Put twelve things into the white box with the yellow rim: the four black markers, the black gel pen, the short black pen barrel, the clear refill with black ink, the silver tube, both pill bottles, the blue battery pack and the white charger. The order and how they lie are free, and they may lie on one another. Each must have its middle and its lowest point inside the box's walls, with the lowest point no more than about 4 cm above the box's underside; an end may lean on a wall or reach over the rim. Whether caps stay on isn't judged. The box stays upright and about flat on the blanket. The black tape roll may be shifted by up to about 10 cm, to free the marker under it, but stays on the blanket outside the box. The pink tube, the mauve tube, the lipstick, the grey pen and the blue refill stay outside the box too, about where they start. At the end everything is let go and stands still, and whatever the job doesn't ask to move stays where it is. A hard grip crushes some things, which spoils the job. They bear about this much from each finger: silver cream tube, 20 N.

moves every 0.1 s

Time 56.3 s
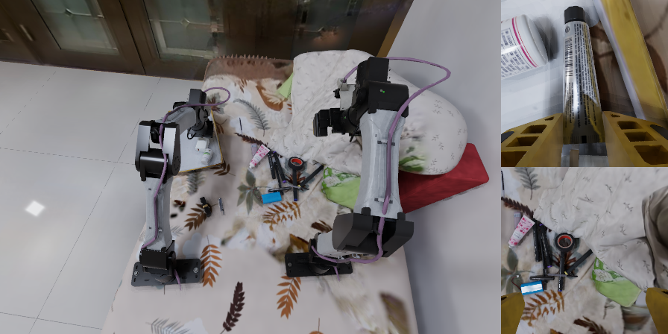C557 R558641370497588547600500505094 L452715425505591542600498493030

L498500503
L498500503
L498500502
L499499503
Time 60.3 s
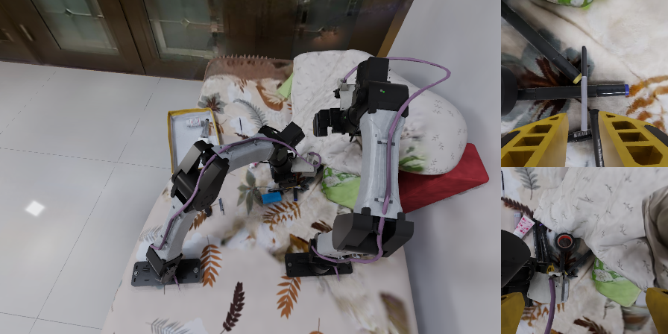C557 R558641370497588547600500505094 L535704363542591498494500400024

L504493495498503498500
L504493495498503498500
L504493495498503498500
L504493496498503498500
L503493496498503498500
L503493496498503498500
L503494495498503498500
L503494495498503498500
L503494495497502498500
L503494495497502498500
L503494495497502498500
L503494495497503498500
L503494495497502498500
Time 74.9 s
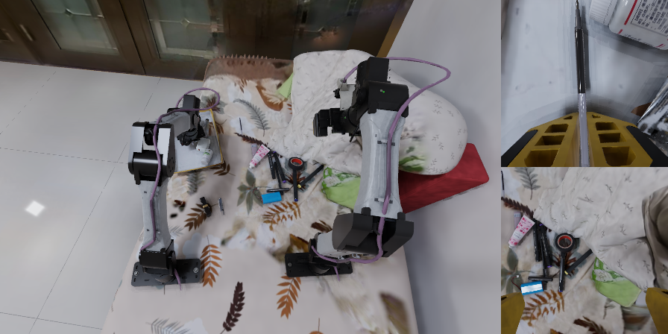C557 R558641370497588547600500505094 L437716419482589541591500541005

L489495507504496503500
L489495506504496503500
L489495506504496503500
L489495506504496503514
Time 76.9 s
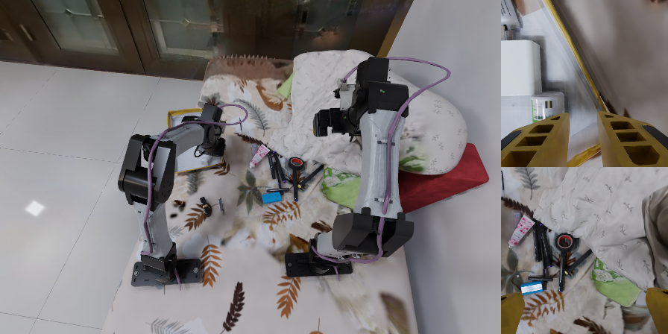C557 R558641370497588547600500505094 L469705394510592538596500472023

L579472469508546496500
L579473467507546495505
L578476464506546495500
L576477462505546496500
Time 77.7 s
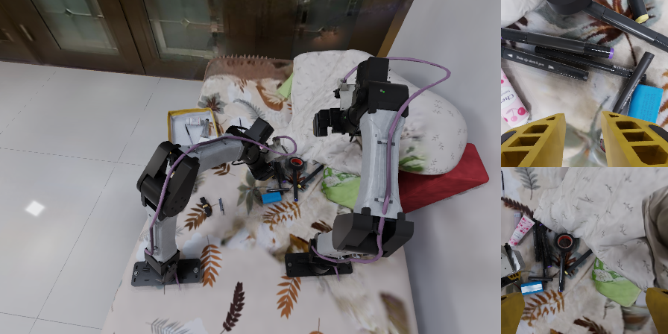C557 R558641370497588547600500505094 L515702370539591515538499408028

L555494470501535497500
L544498475501528497500
L538501480501523497500
L525497488501515497500
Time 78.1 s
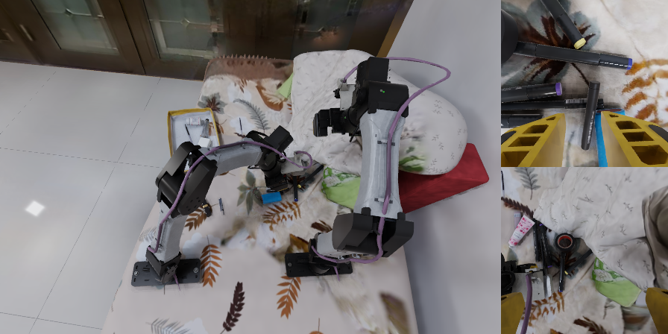C557 R558641370497588547600500505094 L527706361541591503512498401028

L516491495501509496500
L510485500502505495500
L510483501502503495500
L510483501502503495500
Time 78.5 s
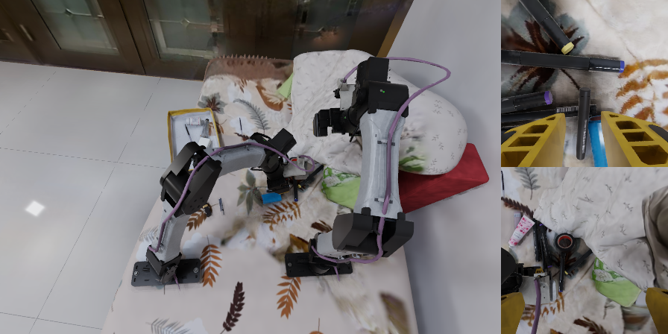C557 R558641370497588547600500505094 L528707360540592501508497400028

L509483502502502495500
L509483502502502495500
L509483503502502495500
L509483503502502495500
L509483502502502495500
L509483502502502495500
L509483502502502495500
L509484502502502495500
L509483502502502495500
L508484502502502495500
L507486502502502495500
L507486502502502496500
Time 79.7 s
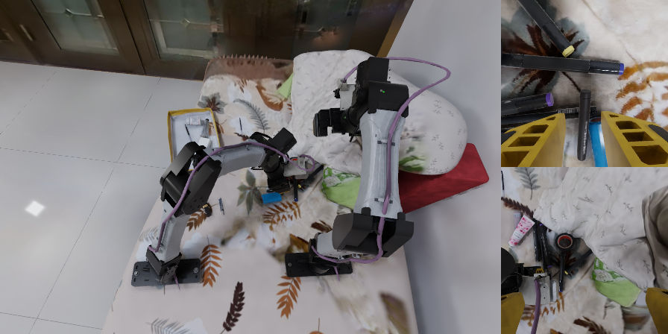C557 R558641370497588547600500505094 L528706360541591501508498400028

L507486502502502496500
L507486502502501496500
L506486502502501496500
L506486501501501496500
L506486502501501496500
L506486501501501496500
L506486502502501496500
L506487501502501496500
L506487502502501496500
L507495500502504496500
L509502499502506496500
L509509499501508496500
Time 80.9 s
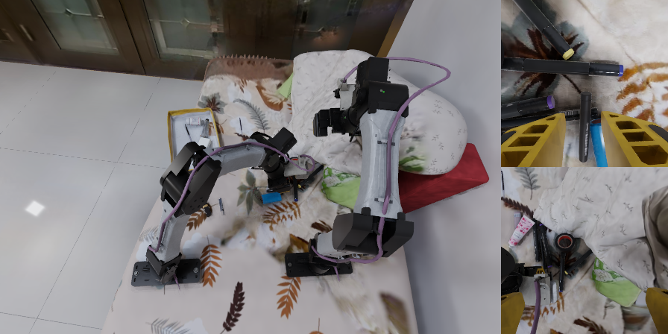C557 R558641370497588547600500505094 L529706361542591501505499400028

L508516498501509496500
L505518497500508497500
L504516498500506497500
L504512499500504497500
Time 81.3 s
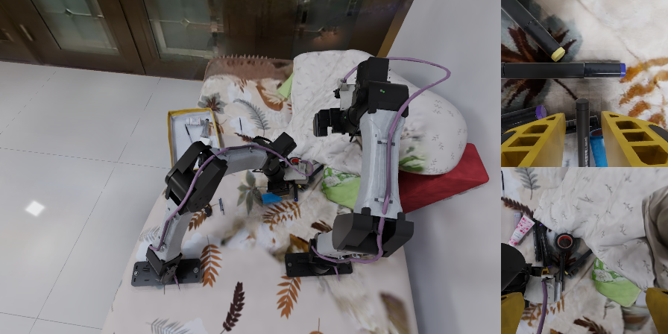C557 R558641370497588547600500505094 L530712360542591498499498400028

L504510499501503497500
L504508499501503497500
L503507499500502497500
L503504499500502497500
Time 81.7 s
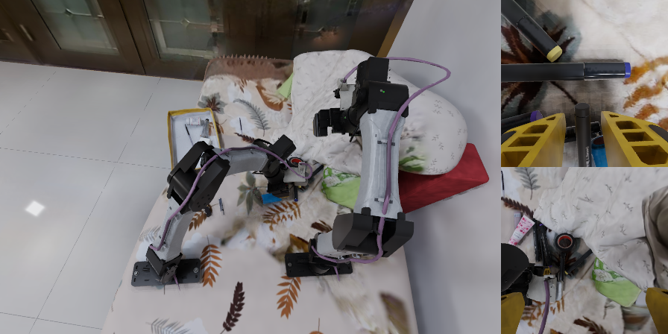C557 R558641370497588547600500505094 L530715360542591498498499400028

L503502499500502497500
L503500498
L503500499
L502500498
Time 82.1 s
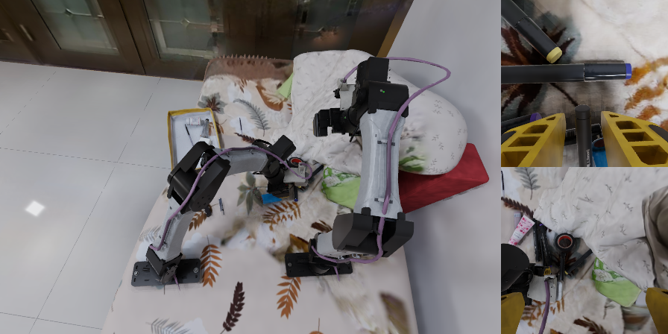C557 R558641370497588547600500505094 L530715360543590498497499400028

L502500498
L502500498
L502500498
L502500498
L502500498
L502500498
L501500498
hold
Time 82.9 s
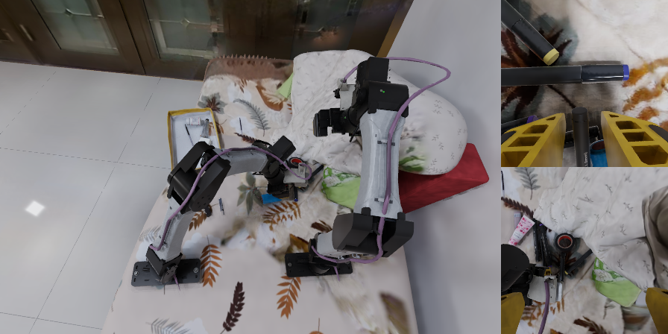C557 R558641370497588547600500505094 L530716359544590497496498400028

hold
L501498501
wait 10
L500499501500499500495
L500499501500499500495
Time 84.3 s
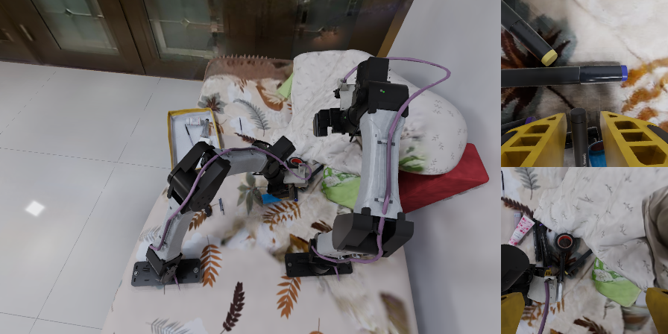C557 R558641370497588547600500505094 L530716359544590497496498400025

L500499501500499500491
L500499501500499500491
L500499501500499500491
L500499501500500500493
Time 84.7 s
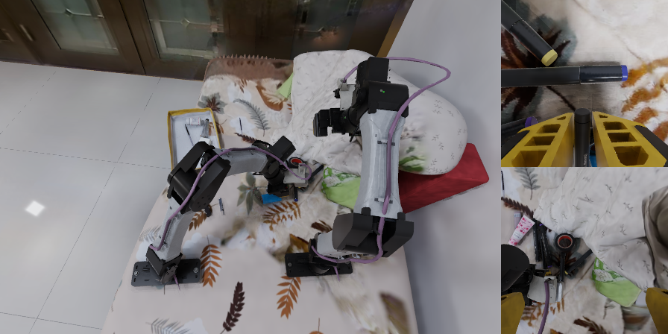C557 R558641370497588547600500505094 L530716359544590497496498400012

L500499501500500500494
L500499501500500500495
L501499500500500500495
L501499500500500500495
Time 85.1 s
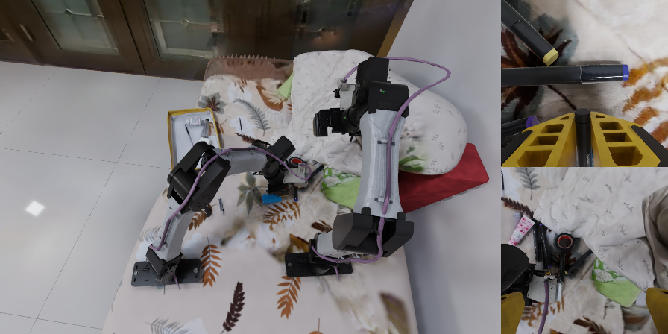C557 R558641370497588547600500505094 L530716359544590497496498400010

L501499500500500500495
L501499500500500500506
hold
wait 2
L500488500
